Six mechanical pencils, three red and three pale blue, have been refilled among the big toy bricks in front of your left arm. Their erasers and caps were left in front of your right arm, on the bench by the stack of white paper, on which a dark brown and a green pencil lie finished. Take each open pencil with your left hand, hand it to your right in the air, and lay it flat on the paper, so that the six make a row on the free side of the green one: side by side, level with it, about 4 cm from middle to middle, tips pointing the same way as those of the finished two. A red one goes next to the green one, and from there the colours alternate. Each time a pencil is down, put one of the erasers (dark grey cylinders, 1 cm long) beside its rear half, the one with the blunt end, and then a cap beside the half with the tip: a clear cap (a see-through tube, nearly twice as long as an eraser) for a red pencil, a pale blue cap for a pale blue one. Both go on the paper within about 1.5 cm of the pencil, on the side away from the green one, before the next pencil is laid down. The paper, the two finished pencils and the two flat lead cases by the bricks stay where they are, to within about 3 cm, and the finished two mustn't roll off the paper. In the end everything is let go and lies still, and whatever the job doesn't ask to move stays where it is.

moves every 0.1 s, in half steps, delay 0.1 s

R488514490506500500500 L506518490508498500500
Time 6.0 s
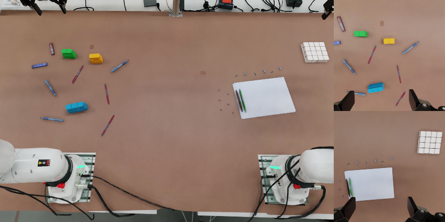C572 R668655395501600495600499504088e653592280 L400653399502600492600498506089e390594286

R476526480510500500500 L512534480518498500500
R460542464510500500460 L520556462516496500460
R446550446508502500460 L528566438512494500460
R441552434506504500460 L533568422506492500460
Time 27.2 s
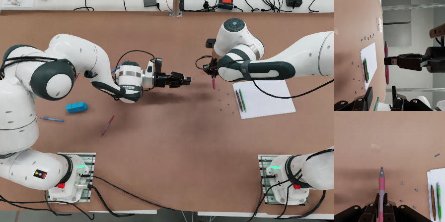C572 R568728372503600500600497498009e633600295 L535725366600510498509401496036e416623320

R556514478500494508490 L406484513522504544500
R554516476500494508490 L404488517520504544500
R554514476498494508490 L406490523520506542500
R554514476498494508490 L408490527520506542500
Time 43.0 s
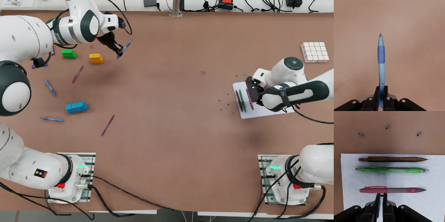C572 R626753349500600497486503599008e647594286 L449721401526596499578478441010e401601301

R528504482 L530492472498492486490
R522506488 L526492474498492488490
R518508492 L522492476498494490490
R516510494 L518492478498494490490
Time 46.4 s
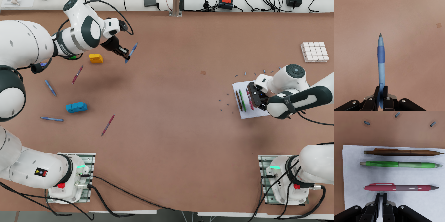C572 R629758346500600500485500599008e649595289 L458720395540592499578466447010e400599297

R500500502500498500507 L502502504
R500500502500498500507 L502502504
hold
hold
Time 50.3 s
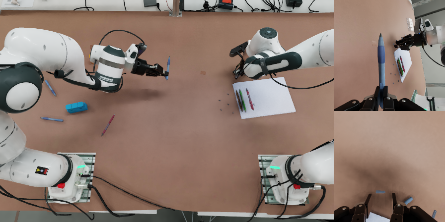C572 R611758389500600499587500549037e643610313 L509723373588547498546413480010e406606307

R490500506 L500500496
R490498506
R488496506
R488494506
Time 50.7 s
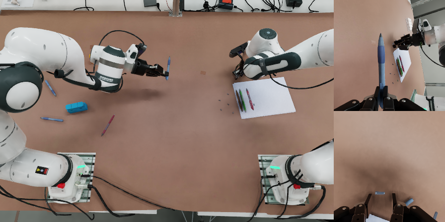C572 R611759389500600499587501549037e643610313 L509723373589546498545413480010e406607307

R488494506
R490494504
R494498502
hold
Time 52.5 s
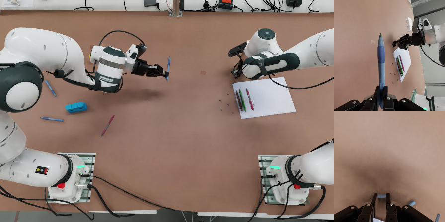C572 R610759390500600500588500548017e643611314 L509723373589546498545413480010e406607307

R500500500500500500483
R500500500500500500483
R500500500500500500483
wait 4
R500480500500498500490 L514500492498500494490
R500462500500496500490 L530500486496498488490
R504448494500480500490 L554502474490496478490
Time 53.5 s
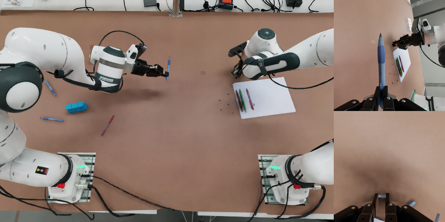C572 R610759390500600500588500548016e643610313 L509723373589545498544412480010e406607308

R508438484500464500490 L574508469486496472490
R518442466498450500490 L588516467484496468490
R530452450498446500490 L594524471482498466490
R539464436496444498490 L598526479480498466490
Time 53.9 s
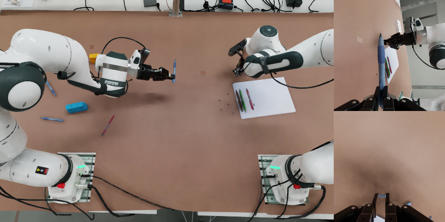C572 R610755391499600501580500561016e644608311 L518720367595533499532406486010e407609310

R543474430496442498490 L604526489480498466490
R541478430498442498490 L608524497480498466490
R539478432500442500490 L612524499480498464490
R537478432502442500490 L612524501486498466490
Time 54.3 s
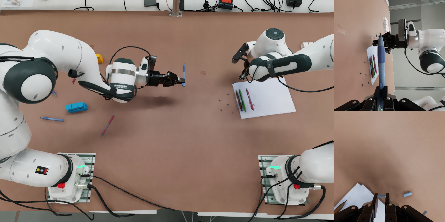C572 R615753384500600499560501580016e647605307 L531721362599516498516401495010e410616317

R537478434502442500490 L612524501490498470490
R539478434502440498490 L602526503494500480490
R539478434502440498490 L594524505496500488490
R541478436502442498490 L576522509498500494490
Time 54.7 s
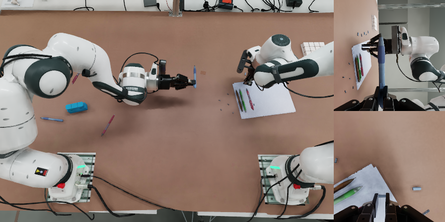C572 R619753377499600499536501593016e649602303 L544721361600502498502400499010e415626323

R541480436502442498490 L564520509
R543480436502442498490 L550522508
R540482438502444498490 L540526506
R532482450502458498490 L530528506
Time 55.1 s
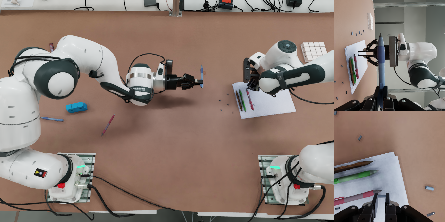C572 R623753369499600499509501600016e651599298 L551720361600499497499400499010e418629324

R526490458502464498490 L524530506
R522498466502466498490 L520530506
R518498472500472498490 L518530506
R514502478500480498490 L518530504
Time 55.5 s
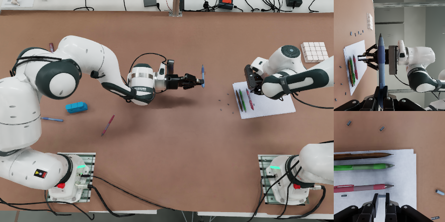C572 R625754365499600499491500600016e651598296 L552720361600499498499400498010e419630324

R510504486500488498490 L518530504
R508504490502492498490 L516526502
R508508490 L512518502
R506510492 L508510502
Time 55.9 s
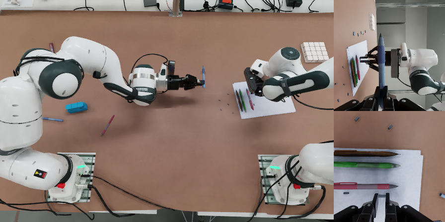C572 R626755364500600500485500599016e652598296 L554723361600500498500400500010e420632325

R506512492
R502512492 L498496500
R500510492 L496494498
R500508492 L496494496
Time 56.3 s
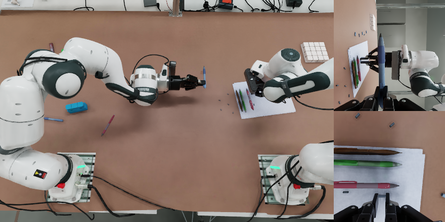C572 R627756363500600500484500599016e652598297 L555724362600500498500400500010e421634326

R500506494 L496494496
R500506494 L494496496
R500506494 L494496496
R500506494 L494496496
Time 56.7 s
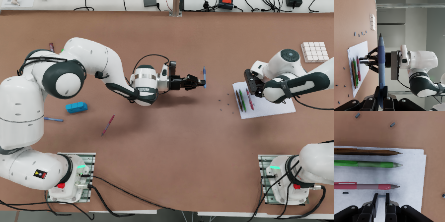C572 R626756363500600500484500599016e652599297 L555724362600500498500400500010e421634326

R500506494 L494496496
R500504496 L494496496
R500504496 L494496496
R500504496 L494498496
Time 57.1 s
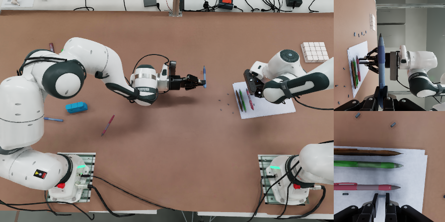C572 R626757363500600500484500599016e652599298 L555724362600500498500400500010e421634326

R500504496 L494500494
L494500496
L496500498
hold
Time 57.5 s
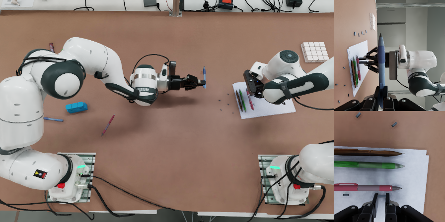C572 R626757363500600500485500599016e652599298 L555724362600501498501400500010e421633326

hold
hold
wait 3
R500500500500500500514
R502500500500500500508
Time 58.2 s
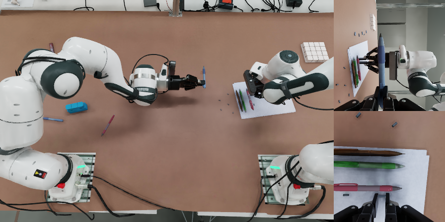C572 R626758362500600500485500599016e652599298 L554724362600501498501400500010e420633326

R502500500500500500508
hold
hold
hold
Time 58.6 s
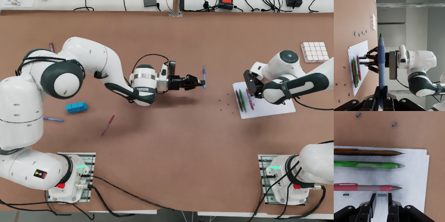C572 R626758362500600500485500599024e652599298 L554724362600501498501400500010e420633326

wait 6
R494478502
R490458502500502500500
R472438506500518500516
R462422508500534500516
R450416508498546498515
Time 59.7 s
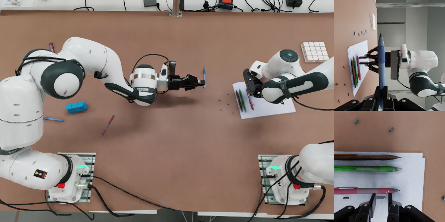C572 R624755363499600500489500599032e651598296 L554724362600501498501400500010e420633326

R440418508498554496500
R430424505498556498500
R424432505498558498500
R420436505498558500500
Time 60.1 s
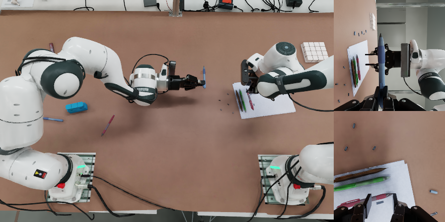C572 R616746365500600501514499599040e647595290 L554724362600501498501400500010e420633326

R420438505496558500500
R420436507496558502500
R420436507496558502500
R420434507496558502500
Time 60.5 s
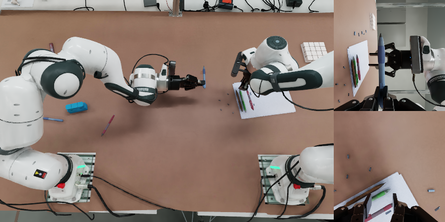C572 R605740367500600501542499591040e644595288 L554724362600501498501400500010e420633326

R418434503496558502500
R416434503496558502500
R416434501496558502500
R416434501496558502500
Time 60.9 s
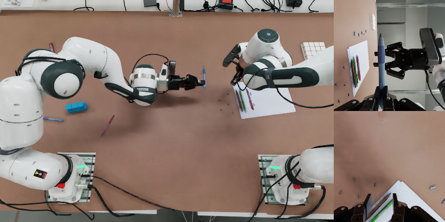C572 R594733369501600502567498575040e642594287 L554723362600501498500400500010e420633326

R414436501496558504500
R414438501494556504500
R414440501494556504500
R410444501494556504500
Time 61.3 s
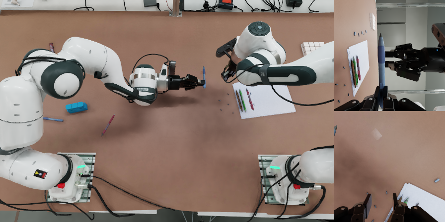C572 R584725371501600503585497552040e640594286 L554723362600500498500400500010e420633326

R406448501492556504500
R400458501492556504500
R398468501492556506500
R396482503492556504500
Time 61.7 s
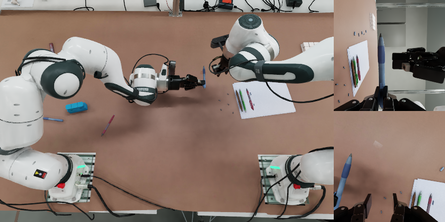C572 R573718371501600504597498525040e638595287 L554723362600500498500400500010e420633326

R402494503492552504500
R426498503492538502500
R440512504492522500500
R454518506494510500500
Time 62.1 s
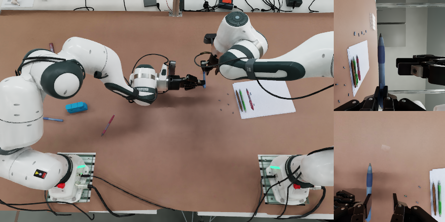C572 R561717371499600502600501501040e635597291 L554723362600500498500400500010e420633326

R462518506494504498500
R466518504
R472516504
R476512502
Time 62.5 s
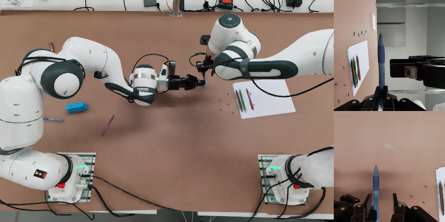C572 R557721371500600501600500498040e633600296 L554723362600500498500400500010e420633326

R480510502
R480508504
R482506504
R482504504
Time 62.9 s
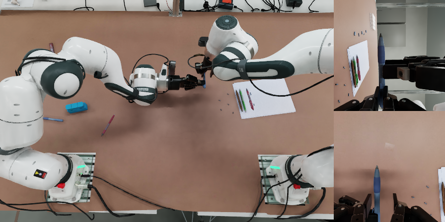C572 R557723371501600500600499498040e633601298 L554723362600500498500400500010e420633326

R482502504
R482500504
R482498504
R482498504
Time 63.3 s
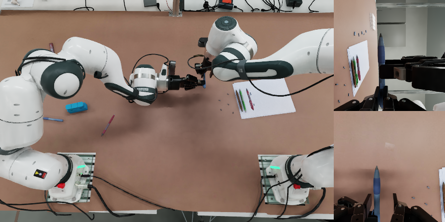C572 R556724371501600500600499498040e632602298 L554723362600500498500400500010e420633326

R482498504
R484498504
R490500502
R496502500
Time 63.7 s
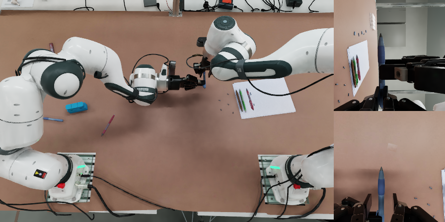C572 R554724372500600500600500498040e632602299 L555723362600500498500400500010e420633326

hold
R504502498
R504500498
R504500498
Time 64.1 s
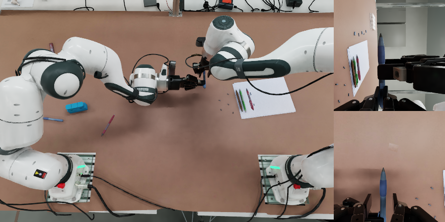C572 R554725372500600500600500498040e632603300 L555724362600501498501400500010e420633326

hold
hold
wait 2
R502500498500500500460
R502500498500500500460
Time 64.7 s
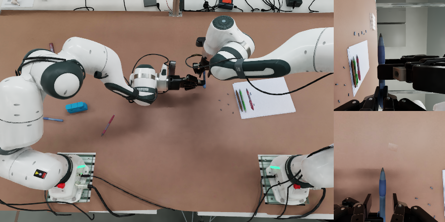C572 R554725372500600499600500498039e632603300 L555724362600501498501400500010e420633326

R502500498500500500461
R502500498500500500479
R500500498500500502489
R500500498500500502489
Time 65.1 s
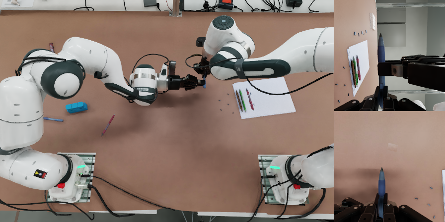C572 R554725372500600499600500498010e632603300 L555724362600501498501400500010e420633326

R500500498500500502489
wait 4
L500500500500500500526
L500500500500500500526
L500500500500500500526
L500500500500500500517
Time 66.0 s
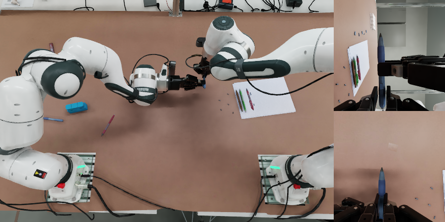C572 R554725372500600500600500498010e632603300 L555724362600501498501400500025e420633326

hold
R502496498
R500496498
R500496498
R500496496
R500496498
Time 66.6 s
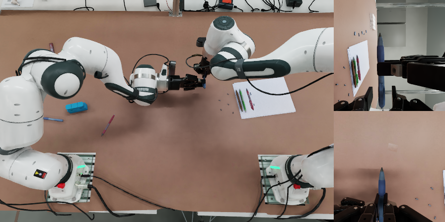C572 R554725372500600500600500497010e632603300 L555724362600501498501400500036e420633326

R500496498
hold
R522500496 L478500500
R542502494 L456498502
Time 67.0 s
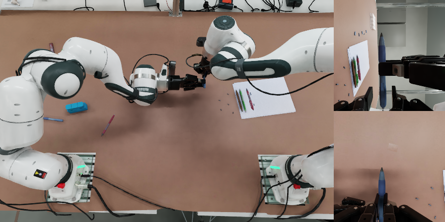C572 R554725372499600500600501497010e632602299 L555724362600501498501400500036e420633326

R568506493500498498490 L426498501
R586510493502496500490 L402494501
R594514487 L384488499502500508500
R596516483502494500490 L378482497504500518500
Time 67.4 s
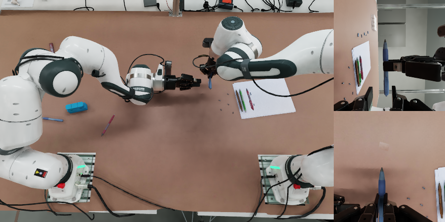C572 R563726371499600499600500498010e635600297 L548726364600500498500400501036e417632326

R594518479502494498490 L376476493506500526500
R592520479502494498490 L378472489508502530500
R588522479502494500490 L378474487508502534500
R588522481504494500490 L378478489508500534500
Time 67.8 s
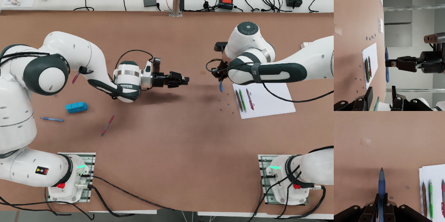C572 R577730369500600498600500501010e638597291 L533726366600509498509400498036e411624324

R590522481504494500490 L378480491508500534500
R590522481 L376482491508500534500
R590520481502496500490 L376484493506500534500
R588520481502494500490 L378484495506500534500
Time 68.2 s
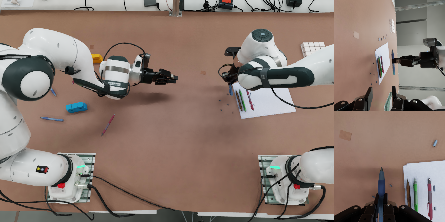C572 R591734365499600499600501503010e641595287 L518725367597525497524403495036e407614316

R588520483502494500490 L378484497506500534500
R588520483502494498490 L380482497508500532500
R586520483502494498490 L380482497508500532500
R586520483504494500490 L380482495508500532500
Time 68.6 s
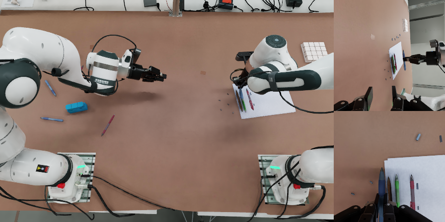C572 R605738362500600499600500506010e643593284 L503724369592539496539408492036e403607308

R584520483504494500490 L380484495508500532500
R586520483502494500490 L380482497508498532500
R586522483502494500490 L380482497508498532500
R584522485502492500490 L382482497506500530500
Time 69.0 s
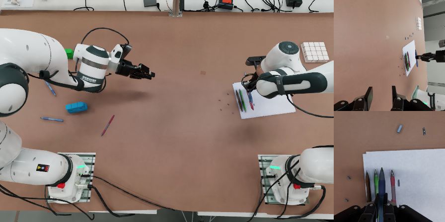C572 R618743359500600499600500508010e645593282 L488724371585553496552416488036e400601301

R578530487502492500490 L382482495506500530500
R570536487502494500490 L384482497506500530500
R546526492 L412484493506498522500
R524534500 L422484491506498520500
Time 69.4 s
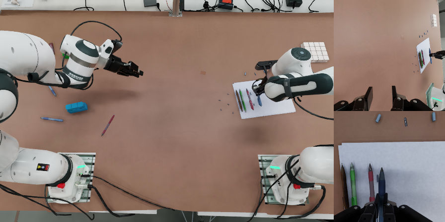C572 R630747356499600499600501510010e647593282 L474723374576565496563424485036e398598295

R508538506500494498490 L428488489506500518500
R500538510500492498490 L438490490504500516500
R498542510 L440488492504498514500
R494540512 L444488492504498512500
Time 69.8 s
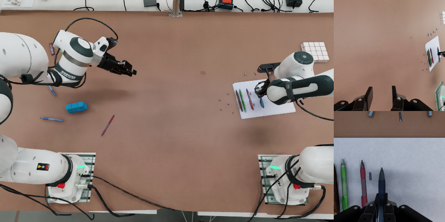C572 R633750355500600500599500512010e648593284 L466723374571570496569430483036e396596292

R494536512 L450488490504498512500
R492532512 L454488488504498510500
R492530514 L458486488504498510500
R492526514 L460486488504498510500
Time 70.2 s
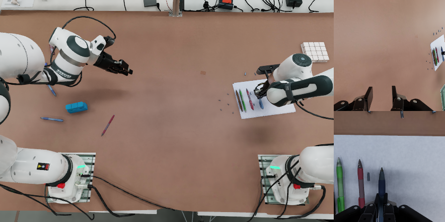C572 R634753354500600500599500513010e649594287 L461723375568574497572433482036e396596291

R490526516 L462488488504498508500
R490526516 L464488488504498508500
R490524516 L470488486502496506500
R488522516 L474488486502496504500
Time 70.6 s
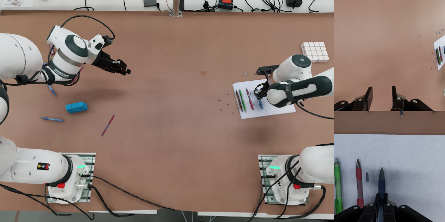C572 R634754354500600500599500513010e649595289 L458722375566575497574435482036e395595290

R488520516 L478488486
R488520516 L478488486
R490520518 L478488486
R490520518 L480488486
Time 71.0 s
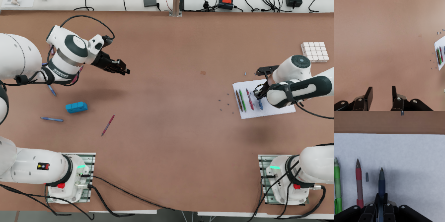C572 R634755354500600500599500513010e649595289 L458722375565576497574435482036e395595289

R490520516 L482488488
R492518514 L488490490
R492514512 L494494494
R492512510
